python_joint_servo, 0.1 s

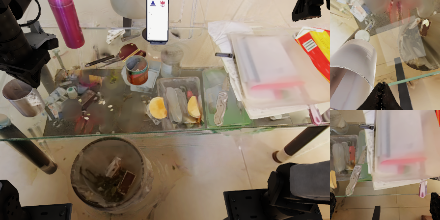R joints -14 77 99 -84 -5 -12, 275 -331 307, 48 -3 -88, -3 -100 1, 94. L joints -3 99 79 -73 0 16, 302 264 107, -4 1 -100, -35 -94 0, 3. Camera -82 0 558, 54 -8 -84, -8 -100 5
right.servo_j([-0.250, 1.339, 1.729, -1.464, -0.092, -0.202])
right.gripper.move(0.094)
left.servo_j([-0.059, 1.723, 1.386, -1.268, -0.009, 0.284])
left.gripper.move(0.003)

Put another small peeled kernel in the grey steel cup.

left.servo_j([0.036, 1.682, 1.411, -1.298, 0.000, 0.446])
left.gripper.move(0.000)
